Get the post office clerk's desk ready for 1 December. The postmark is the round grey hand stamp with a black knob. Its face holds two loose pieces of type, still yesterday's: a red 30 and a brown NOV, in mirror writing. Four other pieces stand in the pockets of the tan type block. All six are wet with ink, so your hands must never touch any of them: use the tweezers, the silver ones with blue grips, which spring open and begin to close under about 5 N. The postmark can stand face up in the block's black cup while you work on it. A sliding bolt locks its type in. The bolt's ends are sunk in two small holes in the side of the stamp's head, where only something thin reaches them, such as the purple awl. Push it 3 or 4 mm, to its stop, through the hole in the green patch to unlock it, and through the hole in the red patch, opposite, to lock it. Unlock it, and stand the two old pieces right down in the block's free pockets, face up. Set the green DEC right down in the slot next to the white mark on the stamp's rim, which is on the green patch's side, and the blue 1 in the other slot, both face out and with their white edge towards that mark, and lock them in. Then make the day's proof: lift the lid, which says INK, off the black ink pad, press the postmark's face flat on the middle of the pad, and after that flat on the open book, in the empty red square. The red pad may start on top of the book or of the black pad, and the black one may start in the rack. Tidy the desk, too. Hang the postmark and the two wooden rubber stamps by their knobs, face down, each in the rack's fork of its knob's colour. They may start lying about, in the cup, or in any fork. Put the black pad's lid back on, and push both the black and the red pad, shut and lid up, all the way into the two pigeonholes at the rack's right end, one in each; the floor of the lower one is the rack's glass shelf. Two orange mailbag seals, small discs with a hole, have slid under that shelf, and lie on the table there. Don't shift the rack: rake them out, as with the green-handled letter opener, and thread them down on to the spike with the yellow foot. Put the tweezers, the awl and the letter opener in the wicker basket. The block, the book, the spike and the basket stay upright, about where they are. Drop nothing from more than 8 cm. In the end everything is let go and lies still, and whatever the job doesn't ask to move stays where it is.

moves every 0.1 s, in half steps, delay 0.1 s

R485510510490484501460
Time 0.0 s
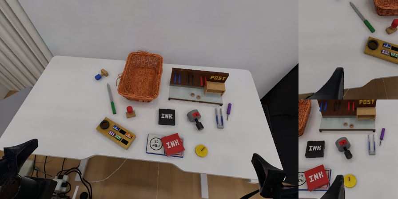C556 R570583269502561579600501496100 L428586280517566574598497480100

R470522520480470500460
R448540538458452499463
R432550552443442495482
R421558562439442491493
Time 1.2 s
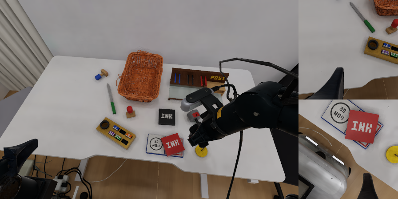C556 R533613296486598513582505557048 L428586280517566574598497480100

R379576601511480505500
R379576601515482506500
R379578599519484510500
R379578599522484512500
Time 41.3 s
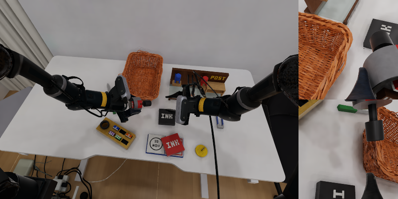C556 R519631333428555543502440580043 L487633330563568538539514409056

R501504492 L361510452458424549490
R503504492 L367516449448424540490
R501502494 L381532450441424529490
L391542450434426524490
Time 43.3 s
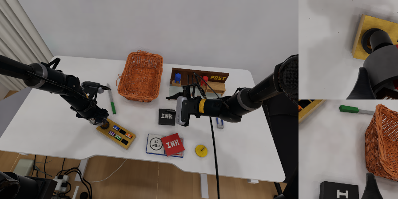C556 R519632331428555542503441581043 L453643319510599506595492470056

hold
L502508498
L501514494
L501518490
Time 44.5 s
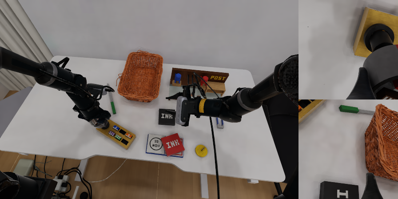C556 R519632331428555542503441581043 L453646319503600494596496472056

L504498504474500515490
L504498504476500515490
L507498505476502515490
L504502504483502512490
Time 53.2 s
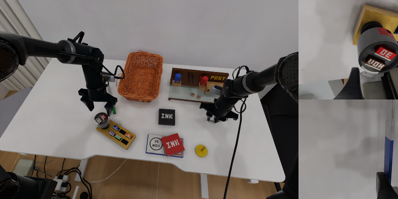C556 R569658327499600501591501458022 L456636325491597476596502471070

R385558485496572500500
R431566492496546500500
R466554506502526500500
R491524511502508500500
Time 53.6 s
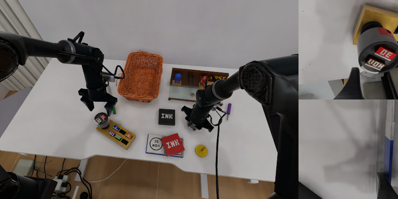C556 R551669322499600497570499429022 L456636325491597476596502471070

R499504512
R501498510
R501498508
R501498508502502498512
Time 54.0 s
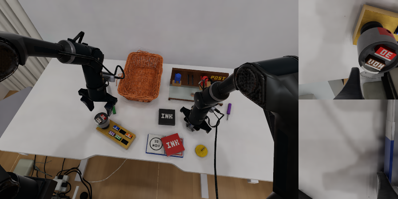C556 R551669323499600498570499428022 L456636325491597476596502471070

R501498506502502498512
R502498502500502500506
hold
hold
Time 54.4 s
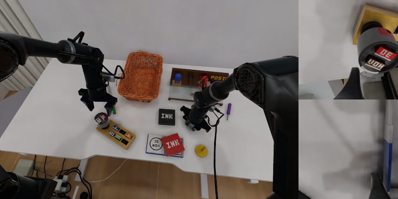C556 R552669324500600499569500427033 L456636325491597476596502471070

hold
hold
hold
hold
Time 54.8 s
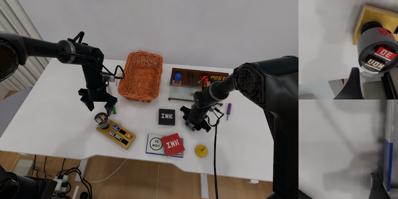C556 R551669324499600499569500428033 L456636325491597476596502471070

hold
hold
hold
R502472500 L534498500509508489472
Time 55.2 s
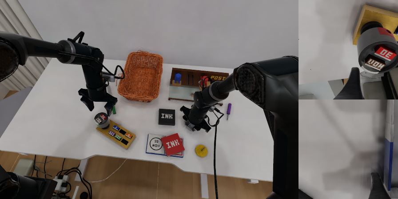C556 R551669324499600499569500428033 L456636325491597476596502471070

R506444499 L568498500519514478472
R552428514506516499500 L621500500534524462484
R599428522510530497500 L661506497544530450500
R635438530512542497500 L681512495548532448500
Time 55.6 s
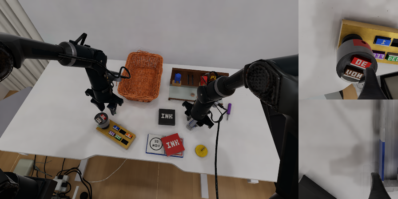C556 R555661327499600503566503425033 L467636325501599488593494463043

R645444533512544497500 L685514496550530450500
R616458525510536499500 L679530495547526456500
R585468518508526499500 L672548490546524462500
R544478515504514500500 L666562488545520469500
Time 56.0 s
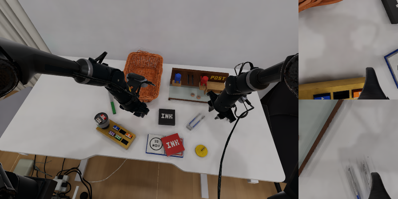C556 R578653332501599510545508411033 L500640324531594515580482442043

R517486510 L664564491547518472500
R505490505 L667558498551512472500
R504492504 L672548506557510471500
R504492504 L671540512561504469500
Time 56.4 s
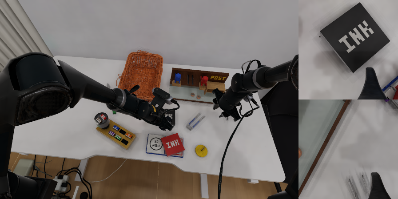C556 R579652333502599510544509411033 L527652322547582533571488430043

R504492504 L667534512563500468500
R502494504 L628528511551498474500
L591522507538496479500
L547512508523496489500
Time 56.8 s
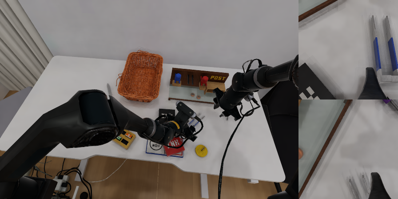C556 R580651334502599511544509410033 L548659322558564551568497427043

L521504508513496494500
L505498505506496497500
L502496504
L504498502
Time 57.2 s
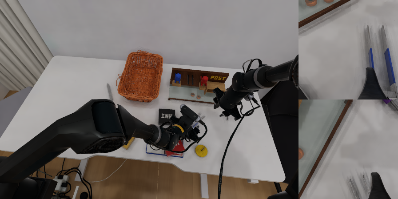C556 R580651334502599511544509410033 L552660323559559556569499428043

L504498502
hold
hold
hold
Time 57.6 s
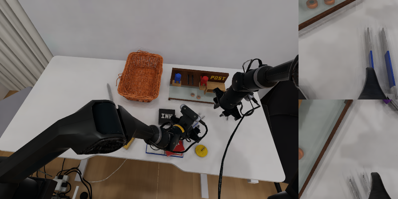C556 R580651334502599511544509410033 L553660324559558557570500428043

hold
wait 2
L512516513502502500500
L523532525
L522536530
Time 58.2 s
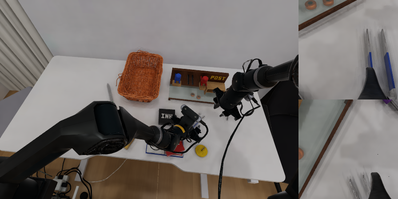C556 R580651334502599511544509410033 L555661325560556558570500428043

L513538527
L508528517
L505522511
L501514506496502500489
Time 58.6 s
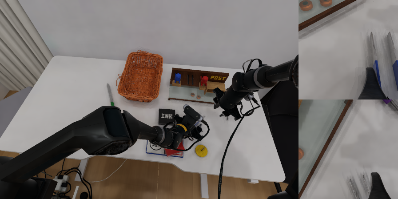C556 R580651334502599511544509410033 L557666328560555558569501428043

L496510504496502500489
L495508505496500500494
L496506502
L496506500
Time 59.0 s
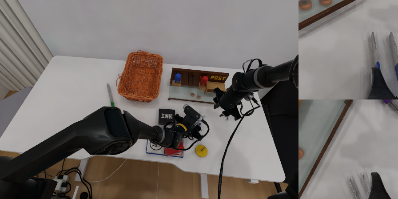C556 R580651334502599511544509410033 L558666328560555558569500428032

L496506500
L496504500498500502488
L496504502498500500488
L498502500500500500494
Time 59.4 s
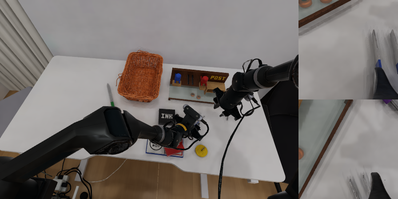C556 R580651334502599511544509410033 L557667328560556557569500428022

hold
hold
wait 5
R515506506504484496500 L500484498
R532512514505470489500 L498468498
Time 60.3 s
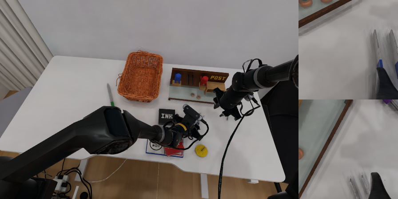C556 R580651334502599511544509411033 L557667328560556557569500428022

R558522527506444481500 L498456498
R577532539507424475500 L504446500
R586536544509412473500 L508456501
R586536546509410473500 L508472499
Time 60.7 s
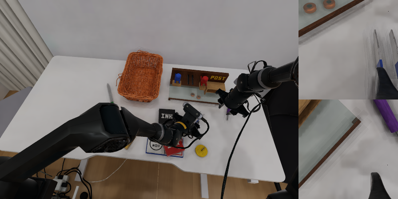C556 R591654339507599515572505431033 L557662329560556557569500428022

R565528537508428479500 L506484497
R545522527506448483500 L504490496
R522514516503472492500 L504488496
R507508509504486496500 L506486497
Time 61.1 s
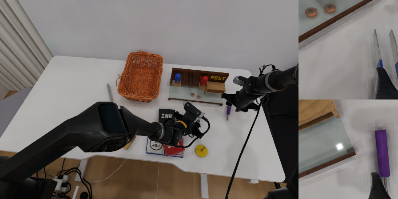C556 R600658343510597521591499458033 L556661329559557557569500428022

R501506506502494498500 L506488497
R500506504 L506492497
R498506504 L504496498
R498506504
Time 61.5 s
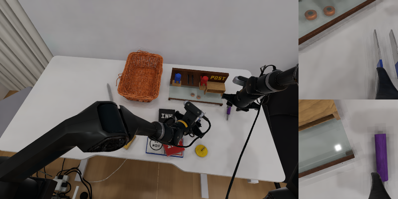C556 R600658343510597521591499459033 L557660328560557557569500428022

R498504504
R498502504
R498502502
hold
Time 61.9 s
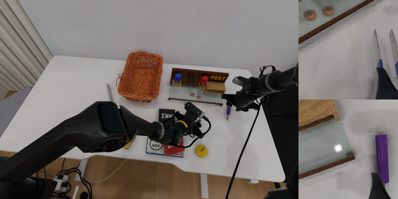C556 R600658344510597522592499460033 L557660328560557557569500428022

hold
hold
hold
R502518504
R503534508
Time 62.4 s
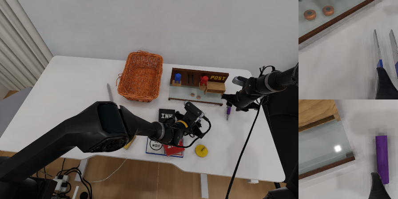C556 R600659344510597522592499460033 L557660328560557557569500428022

R505546511500498502500
R505548511
R503536510
R505524505
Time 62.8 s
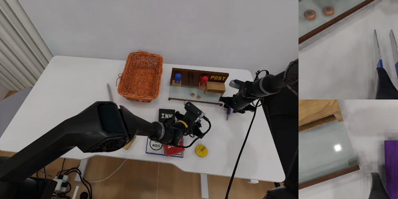C556 R600667345509597521592500462033 L557660328560557557569500428022

R504514504
R504510504
R504506504502502500488
R504504502502502500488
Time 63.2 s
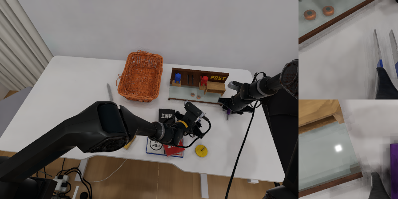C556 R600669346509597522592500462028 L557660328560557557569500428022

R504504498500502500493
R504504496
R504504496
R504504496
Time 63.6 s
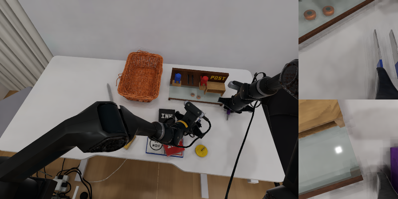C556 R601669347510597523593500462021 L557660328560557557569500428022

R504504496498502500484
R502504496498502500484
R499504494498502500493
R500504496498500500493
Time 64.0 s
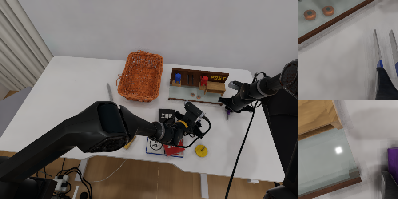C556 R601669347510597523592500461013 L557660328560557557569500428022

R500502496498500500493
R500502496
R500502496
R500502496
R500502496
R500502496
R500502496
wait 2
L499472512
L501444522
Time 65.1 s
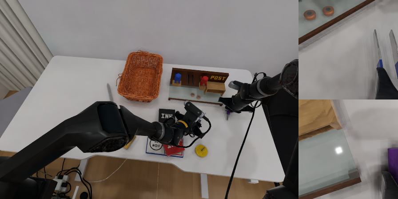C556 R601669347510597523592500461013 L557660328560556557569500428022

R499476492 L464428516482496502500
R496450486498498500490 L420432505462488504500
R480440436486488502490 L373460479438476505500
R466434397480480502490 L344484458424468503500
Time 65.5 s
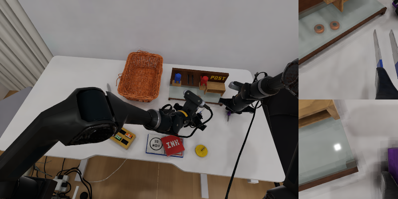C556 R600667343509598520592499462013 L552646330559562552571492430022

R446440369476468505490 L329496448417456500500
R433444359476462505490 L326496442415450500500
R419446363479452507490 L328496442418444502500
R408448368481446508490 L328496442420440501500
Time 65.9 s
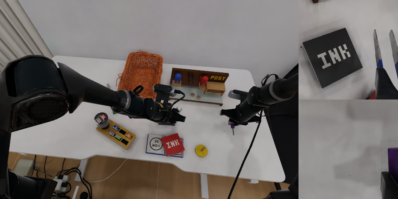C556 R591657318504600504598497481013 L523640322547583531586464464022

R395452378485434510490 L330502442420432503500
R385454383487426510490 L334506443422428505500
R377460398489414511490 L340510444425426509500
R372464408491406513490 L345512446427424511500
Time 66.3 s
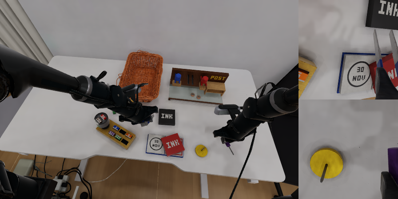C556 R572650297498600493598503522013 L497637316538592512590460518022

R370470427495402513490 L352516445429422512500
R372474437500402514490 L358518442431422512500
R369478449504402516490 L366520441431422512500
R368480457504402518490 L372520441431420512500
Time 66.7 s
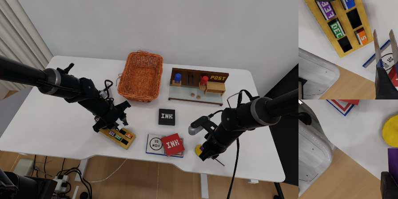C556 R551647286496599488570511571013 L474638310532594493572480567022

R357482467506402519490 L381520444433418512500
R345482480511402521490 L386518443433418512500
R332484494513408525490 L395516444435418510500
R325488499513416527490 L403516443434418508500
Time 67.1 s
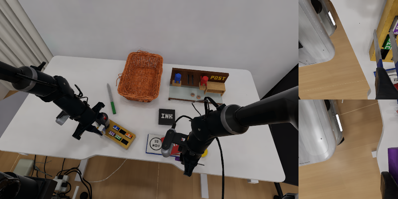C556 R527645280493599488520513597013 L455640306534591479532510594022

R322490507513426527490 L411516442432416504500
R320492513513432529490 L416516439432416502500
R321492523513442529490 L422512441433416498500
R324494529516448530490 L429510442435416494500
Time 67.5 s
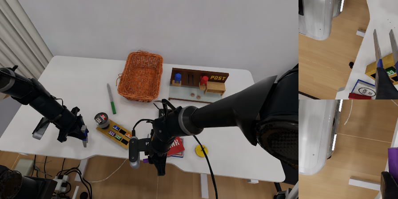C556 R498646283484598489478507597013 L440642303546584471484539591022

R325494535518454532490 L435506445436414487500
R325494539518456532490 L441504447438414483500
R326492545520460534490 L448500450439414479500
R327492549520464534490 L450498454443414475500
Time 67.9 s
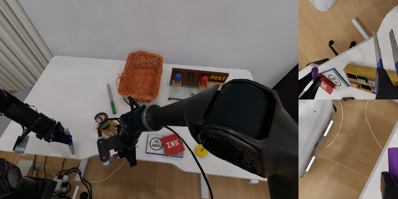C556 R470648290470595492455493589013 L426644298564573476448563557022

R327490553522468536490 L455496457448416470500
R329490554523470538490 L456496465454418469500
R343488551525474537490 L458494469458420467500
R357486547524478535490 L460492470462422464500
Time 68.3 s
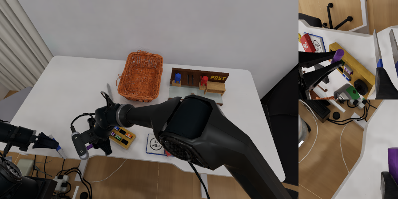C556 R444651300455589497443474578013 L415645294579561496440579512022

R408482537515484526490 L456490471465422462500
R453480530508490517490 L453488473469420459500
R484478520501494510490 L463488476475436463500
R492474517499498508490 L476488481482450468500
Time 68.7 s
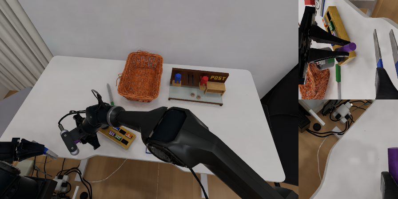C556 R434653304447585497440465572013 L404645290583551525455586475022

R494472515499500506490 L496488486489472475500
R491472513501502506490 L511488491494488481500
R489472509501502508490 L519488494498496484500
R487472506503500508490 L522488495498498486500
